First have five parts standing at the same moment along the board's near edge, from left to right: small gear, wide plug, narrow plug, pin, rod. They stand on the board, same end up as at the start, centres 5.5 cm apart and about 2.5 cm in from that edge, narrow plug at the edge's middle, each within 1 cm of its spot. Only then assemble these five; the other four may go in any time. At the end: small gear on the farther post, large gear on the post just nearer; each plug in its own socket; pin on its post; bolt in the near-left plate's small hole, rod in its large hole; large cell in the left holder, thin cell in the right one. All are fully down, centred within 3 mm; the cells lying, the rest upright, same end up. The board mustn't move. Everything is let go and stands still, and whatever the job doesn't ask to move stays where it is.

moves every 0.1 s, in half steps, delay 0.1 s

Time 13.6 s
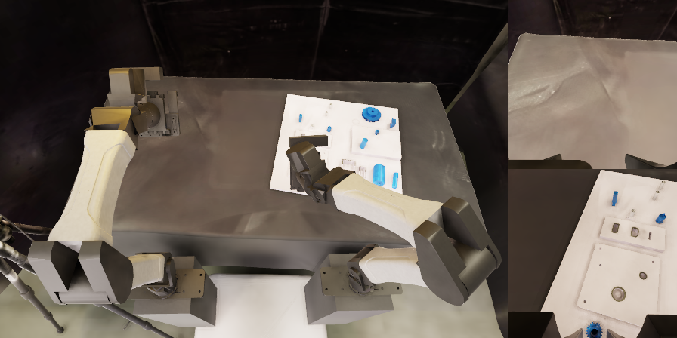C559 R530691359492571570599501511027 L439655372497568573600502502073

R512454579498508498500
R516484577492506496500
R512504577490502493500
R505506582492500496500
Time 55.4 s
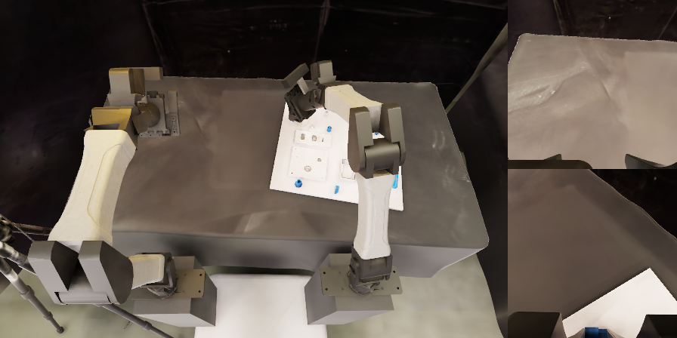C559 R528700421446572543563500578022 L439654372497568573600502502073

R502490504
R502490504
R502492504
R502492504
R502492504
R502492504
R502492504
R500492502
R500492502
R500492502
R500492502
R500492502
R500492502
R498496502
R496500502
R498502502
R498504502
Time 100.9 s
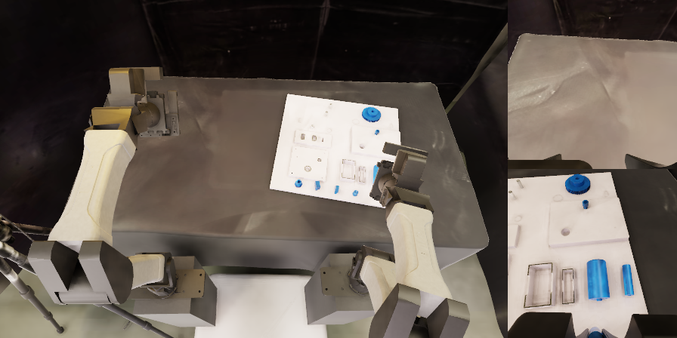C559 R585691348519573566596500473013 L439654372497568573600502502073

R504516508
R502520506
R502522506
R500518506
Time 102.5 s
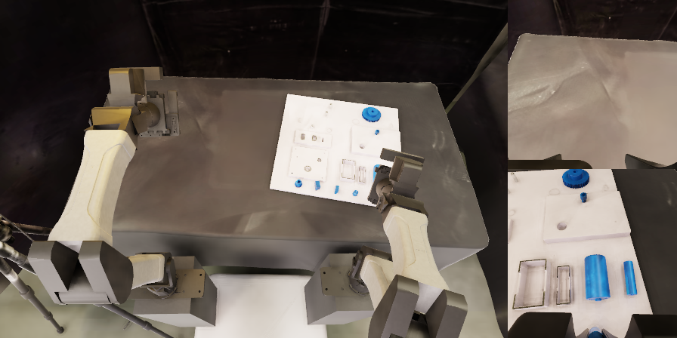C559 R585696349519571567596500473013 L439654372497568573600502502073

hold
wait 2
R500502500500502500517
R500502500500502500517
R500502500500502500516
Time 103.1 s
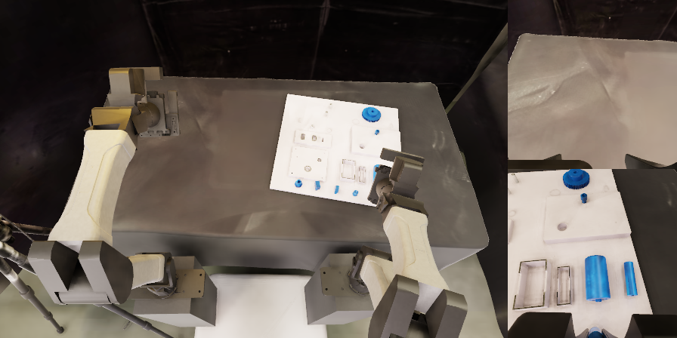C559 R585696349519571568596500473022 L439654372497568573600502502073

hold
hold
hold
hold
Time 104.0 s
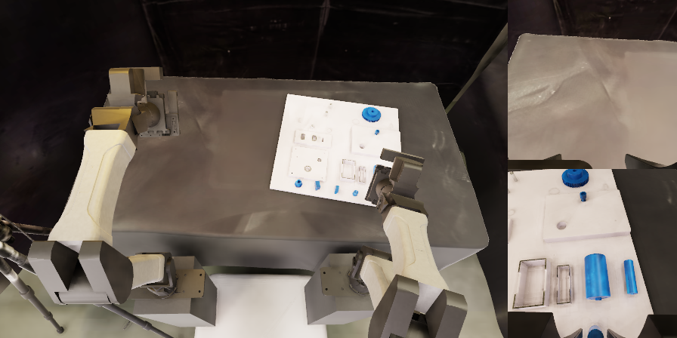C559 R585696348519572567596500473028 L439654372497568573600502502073

R520416509
R536426508
R554472509
R555508511492492500500
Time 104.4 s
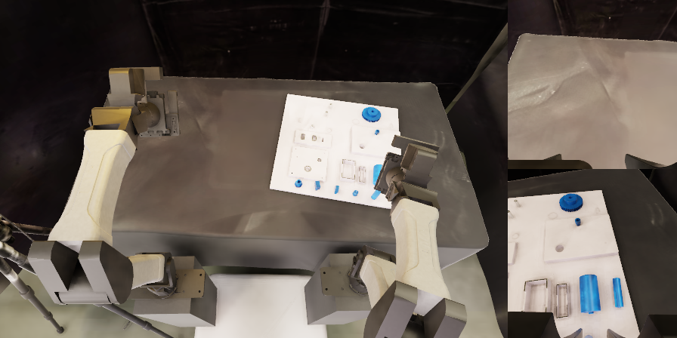C559 R590684351522569569595500469028 L439654372497568573600502502073

R545528517494488502500
R527510522500486498500
R519504527508486496500
R515504527510488495500
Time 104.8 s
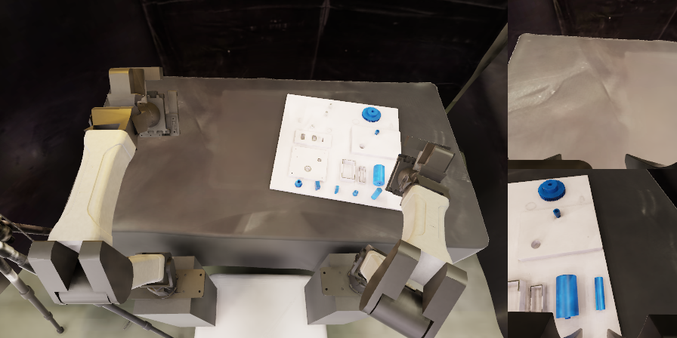C559 R597689351521574564595500469028 L439654372497568573600502502073

R515514523508492496500
R511520517504492498500
R509516515504492498500
R511508515504494498500
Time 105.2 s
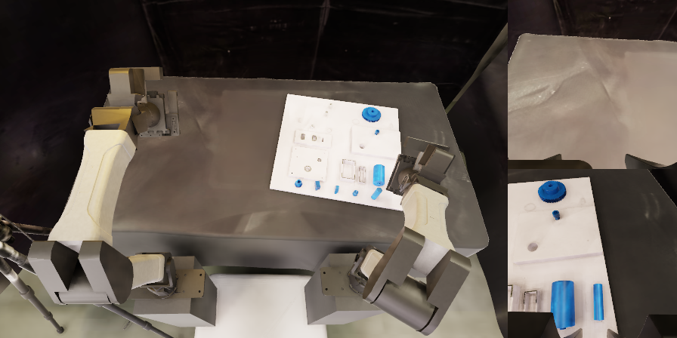C559 R599693353520573565596500471028 L439654372497568573600502502073

R509508515504494496500
R509508513504494498500
R507510510504494498500
R508508508
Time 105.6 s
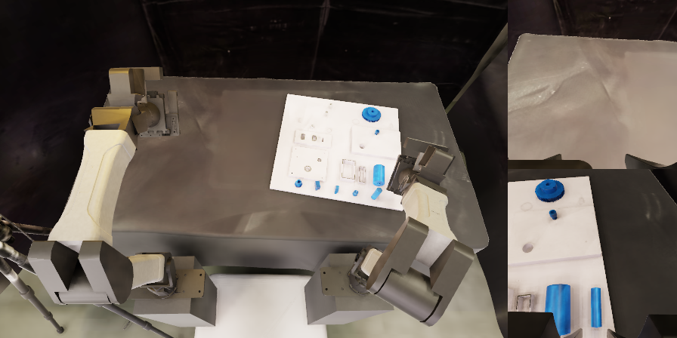C559 R600695355520573566596500471028 L439654372497568573600502502073

R504502506504496498500
R502498506
R502496504
R500496504
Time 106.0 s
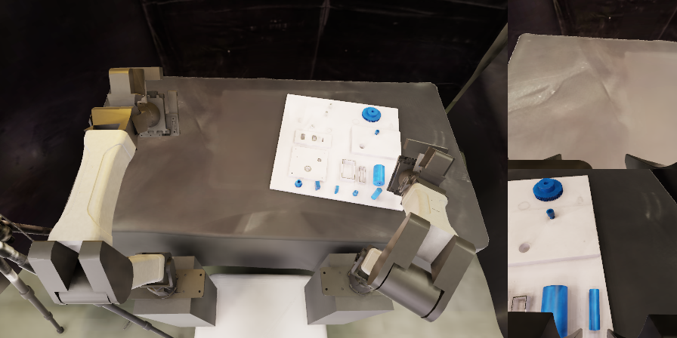C559 R601696355520572567596500472028 L439654372497568573600502502073

R500496504
hold
hold
hold
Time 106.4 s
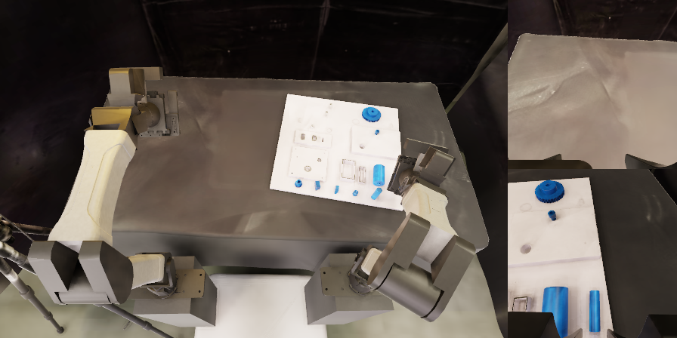C559 R601696356519571567596500473028 L439654372497568573600502502073

hold
hold
R505498516
R508500529500498500500
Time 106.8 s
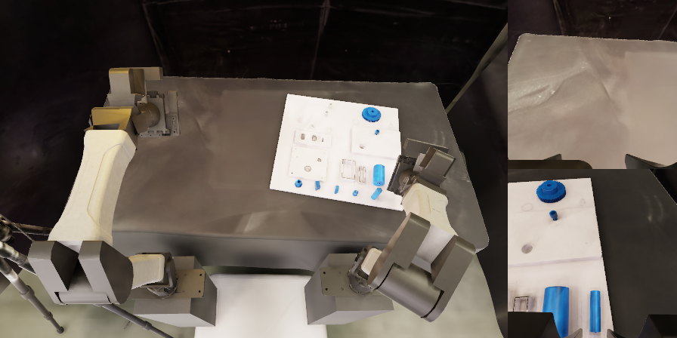C559 R601696356519571567596500473028 L439654372497568573600502502073

R510498539
R512486539
R512482541506500496500
R510486535506500496500
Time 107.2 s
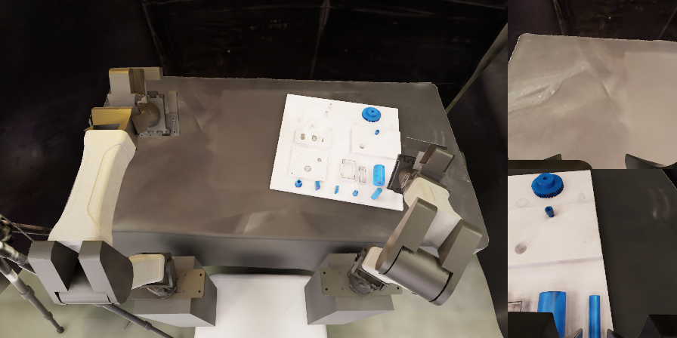C559 R602698358517573566596501474028 L439654372497568573600502502073

R506494528
R505498522
R503500518
R503502516
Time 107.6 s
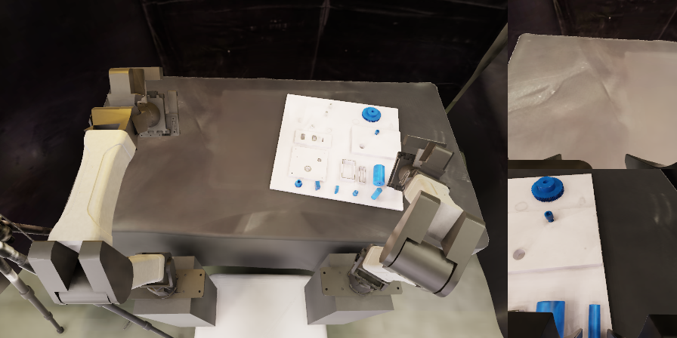C559 R603699360517573566597501474028 L439654372497568573600502502073

R501506512
R500506508
R496506504
R496506502
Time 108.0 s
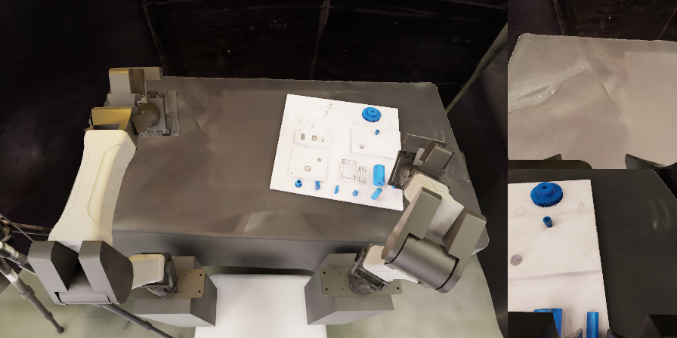C559 R604699362518571568597500474028 L439654372497568573600502502073

R494506502
R494508500
R494508500
R496506498
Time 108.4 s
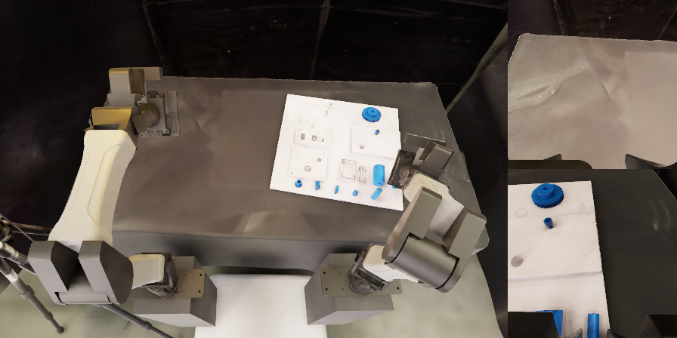C559 R603699362518571568597500475028 L439654372497568573600502502073

R498504498
hold
hold
hold
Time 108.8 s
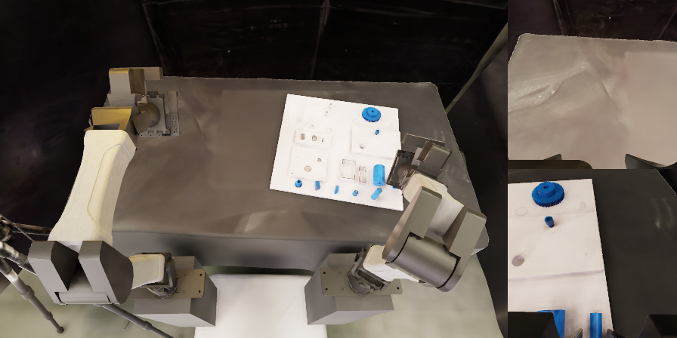C559 R603700362518571568597500474028 L439654372497568573600502502073

hold
R500502498500498500472
R500502498500498500472
R500502500500498500484
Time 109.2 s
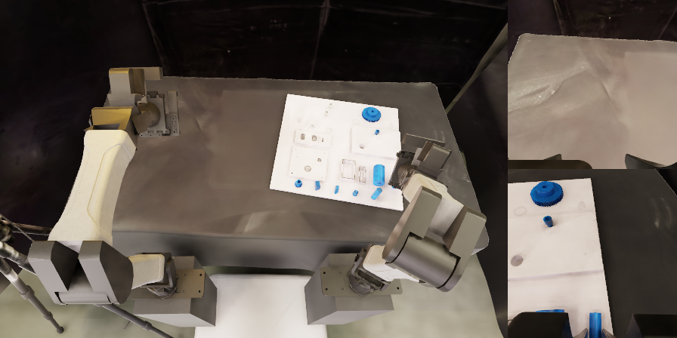C559 R603700362518572567596500474014 L439654372497568573600502502073

R500500498500500498490
R500500498500500500490
R500500498500500500490
hold
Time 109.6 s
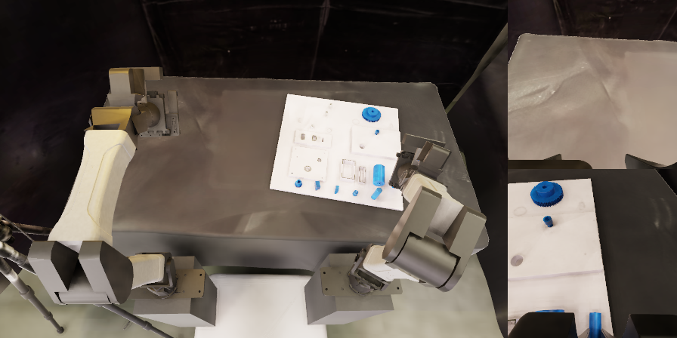C559 R603700362518571568596500474011 L439654372497568573600502502073

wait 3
R500490500
R498480500
R498466500
R500452500
R486428507502496498490
R471408514506492496490
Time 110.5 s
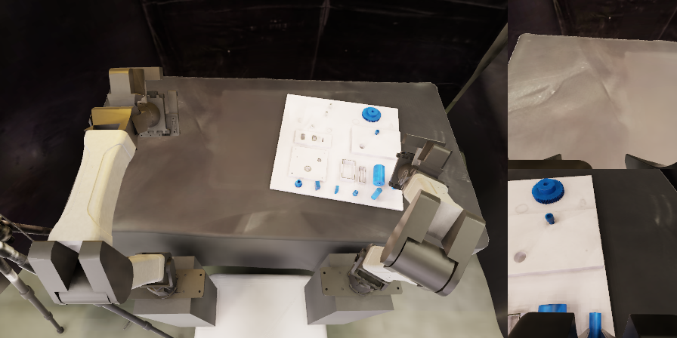C559 R602698361517573566597501474011 L439654372497568573600502502073

R443418519506490496490
R425442518506490498490
R415466513502492502490
R427494508
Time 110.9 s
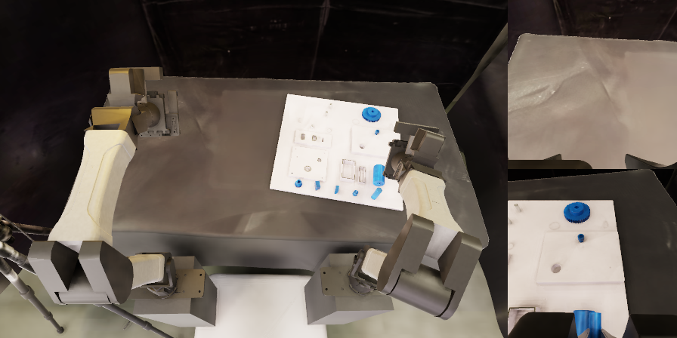C559 R592688365513569571599499483011 L439654372497568573600502502073

R444508507500502502490
R460516506
R470516506504506500490
R477506515508506500490
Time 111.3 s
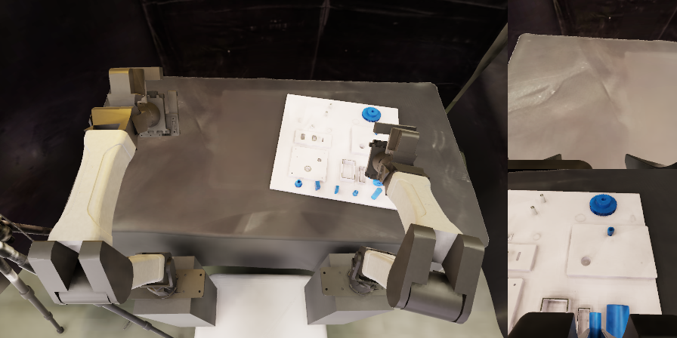C559 R582691365509572569599500487011 L439654372497568573600502502073

R483500517510504501490
R491494520508504500490
R497498518508504500490
R499504514506504500490
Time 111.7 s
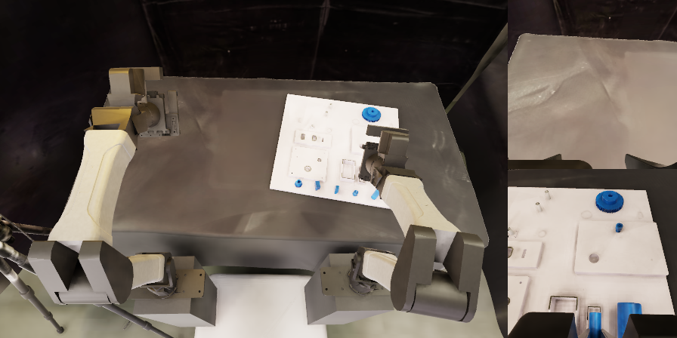C559 R579692365510571570599500486011 L439654372497568573600502502073

R499508512506502500490
R499510512
R499508514
R499500514506502500490
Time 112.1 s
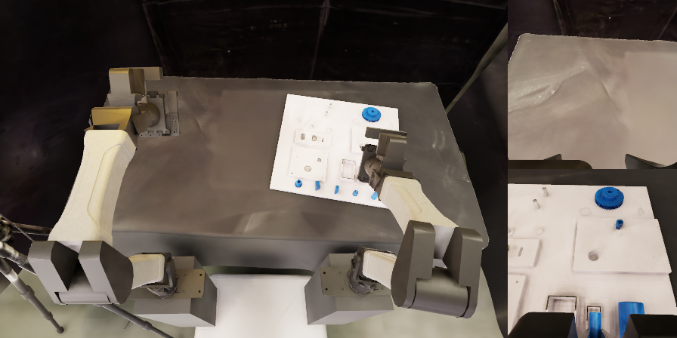C559 R579695365510571570599500486011 L439654372497568573600502502073

R499494514506502500490
R499490514506502500490
R499492514506502500490
R499492512
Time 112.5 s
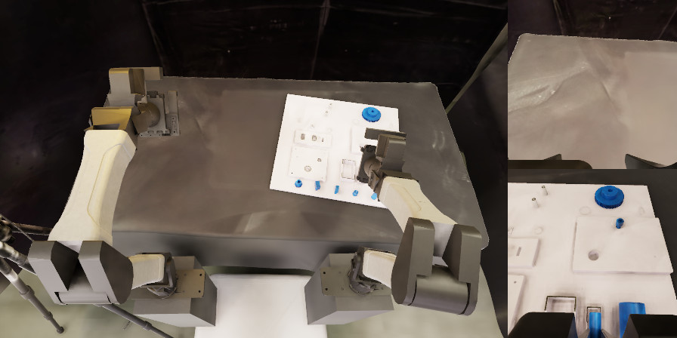C559 R579696365510571570599500486011 L439654372497568573600502502073

R499492512
R499494510
R500494506
R500496504
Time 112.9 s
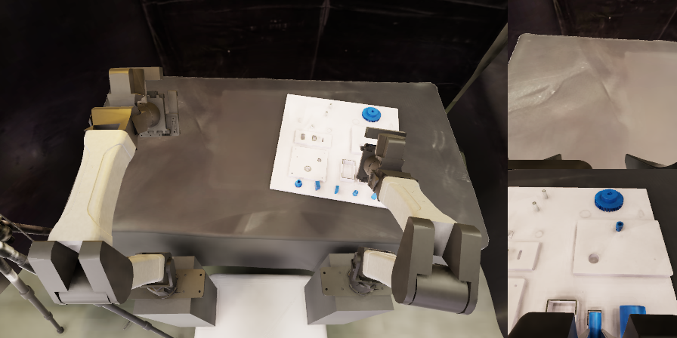C559 R579695366511570571599500485011 L439654372497568573600502502073

R500496504
R500496502
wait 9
R500504500
R500508498496500500490
R500510498
R498512496
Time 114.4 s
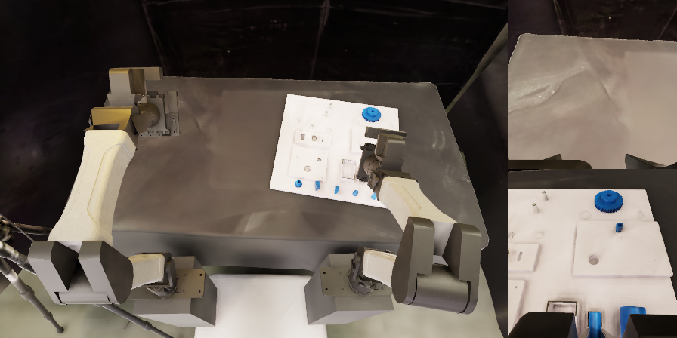C559 R579695366511570571599500485011 L439654372497568573600502502073

R498512496496500500490
R500514496494500502490
R500516496494500502490
R500518494494500502490
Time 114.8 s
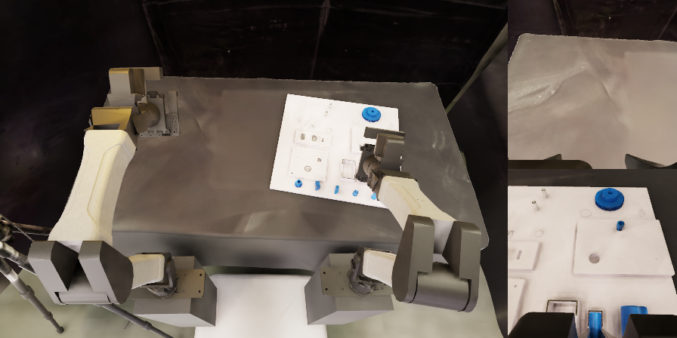C559 R579696366511570570599500485011 L439654372497568573600502502073

R500516496494500502490
R500516496494500502490
R500518494494500502490
R500516494494500502490
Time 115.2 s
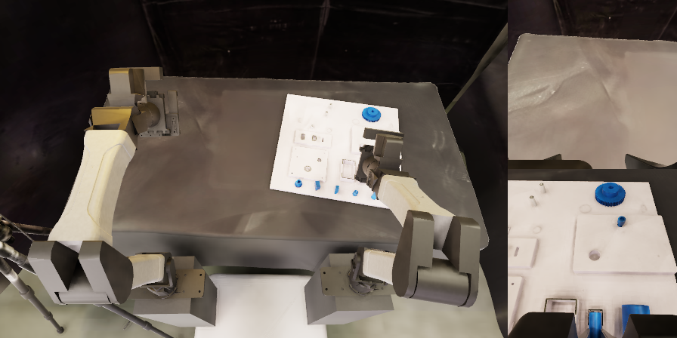C559 R579698366510572569599500485011 L439654372497568573600502502073

R500516492492500502490
R500516492494500502490
R500514492494500502490
R500514492494500502490
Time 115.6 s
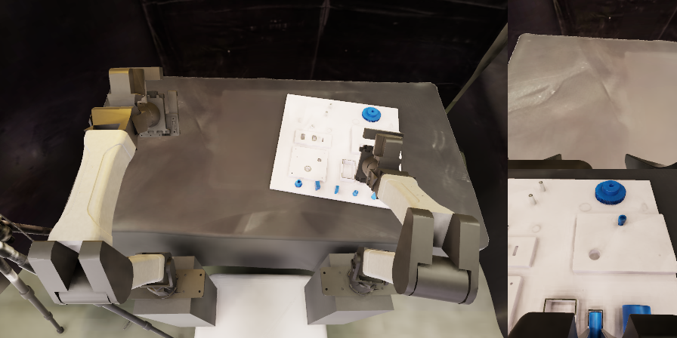C559 R579698366510572569599500485011 L439654372497568573600502502073

R500514492494500502490
R500514492494500502490
R500500500500500500490
hold
R500498498
R502498496
R500496496
R500494494
R500492494
R500494494
R498494494500500500514
R500494494500500500513
R500494494500500500513
R500494496
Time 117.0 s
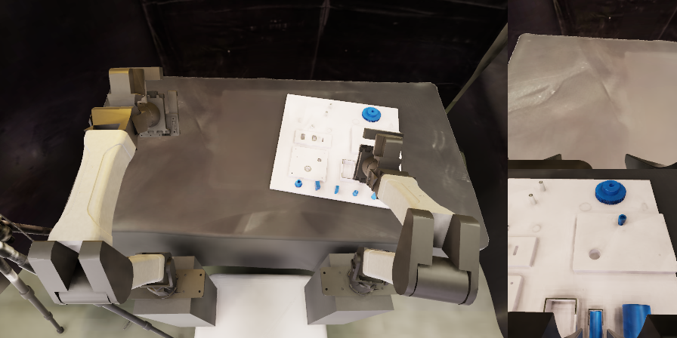C559 R578698366510572568599500485025 L439654372497568573600502502073

R500496498
hold
hold
R498488502
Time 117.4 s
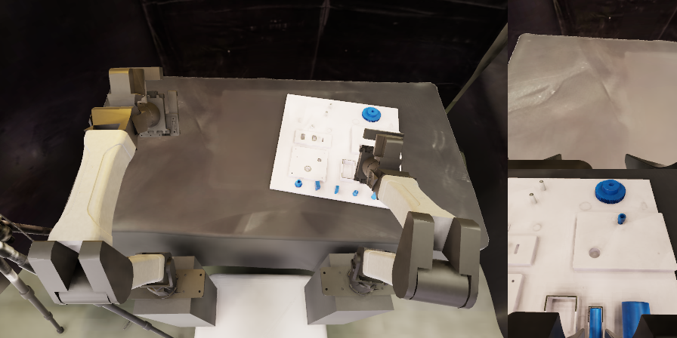C559 R578698365510572568599500485023 L439654372497568573600502502073

R498478502
R500464502
R502456504
R517452489500502500500
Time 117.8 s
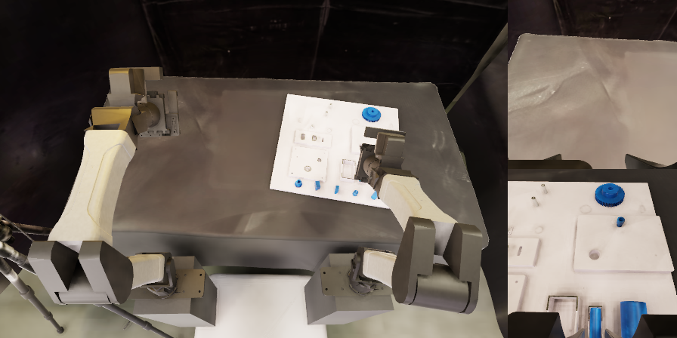C559 R578694365510572569599500485023 L439654372497568573600502502073

R532454472498504500500
R540478462496504500523
R534500466496502500523
R522518471494496502513
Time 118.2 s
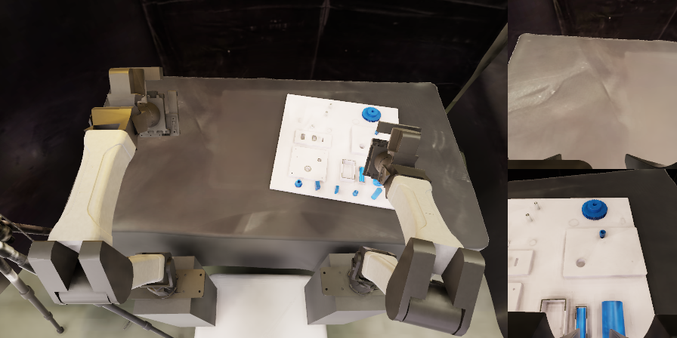C559 R584687363515570570598499480042 L439654372497568573600502502073

R513526477494496502500
R509528476494496502500
R507526478494496502500
R507524480496496502500
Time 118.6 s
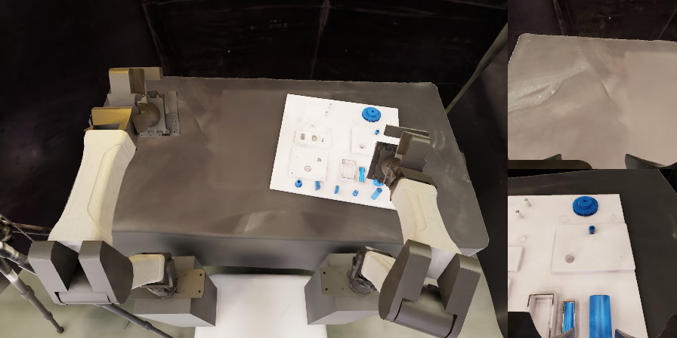C559 R588687360515571569598499479046 L439654372497568573600502502073

R509522482
R507524482
R503520488
R498518492
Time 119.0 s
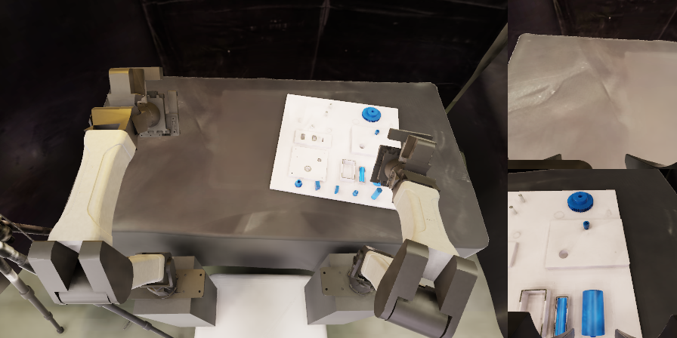C559 R590689358516571569598499479046 L439654372497568573600502502073

R496514494
R496514494
R496514494
R496514494
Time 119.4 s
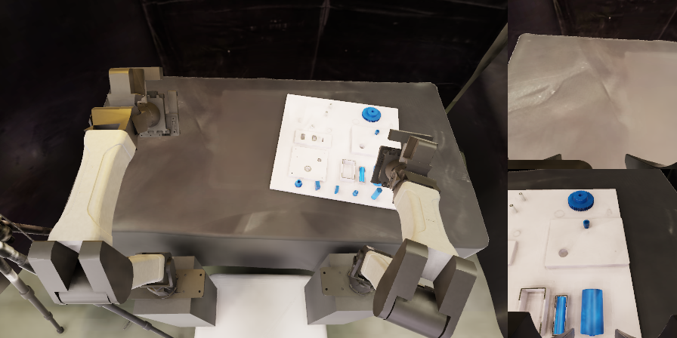C559 R590689358515571569598499480046 L439654372497568573600502502073

R498512496
R500506500
R500500504
R500498506
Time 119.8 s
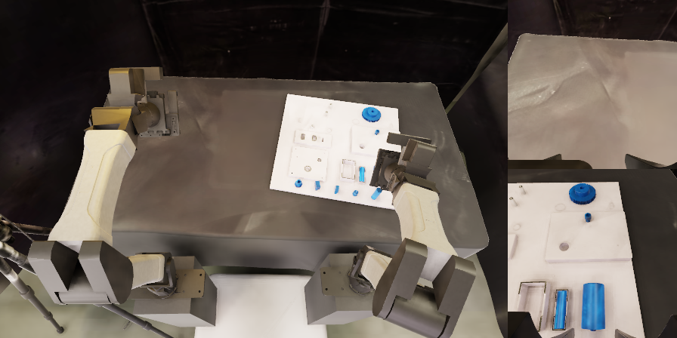C559 R589691357513572568598500481046 L439654372497568573600502502073

R502498504
hold
hold
hold
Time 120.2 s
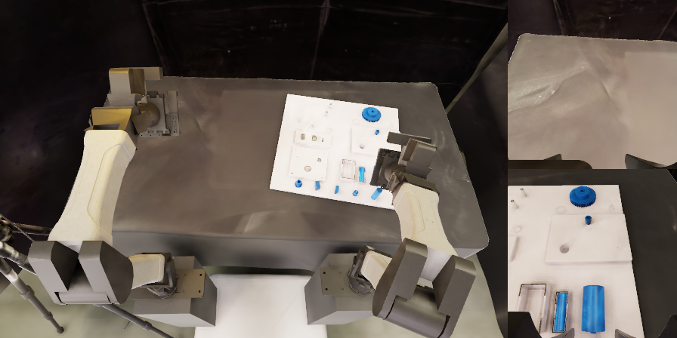C559 R589690357513572569598500481046 L439654372497568573600502502073

hold
R501508516
R502512530
R504516538
R504506536
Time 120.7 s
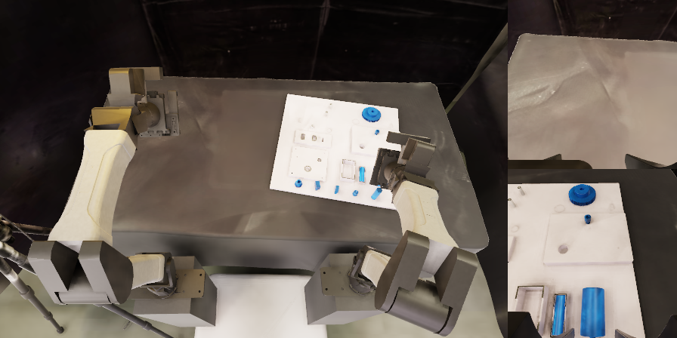C559 R590693359513573567598500481046 L439654372497568573600502502073

R506498534506502498500
R508496533508504498500
R508498529506504498500
R507504522
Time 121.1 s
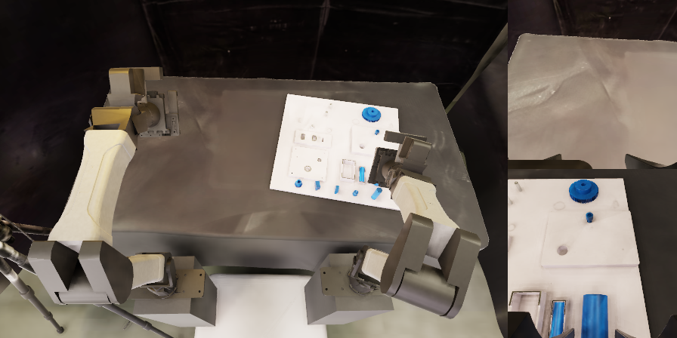C559 R590696362512573567598500482046 L439654372497568573600502502073

R505508518
R503510516
R501512514
R500510508
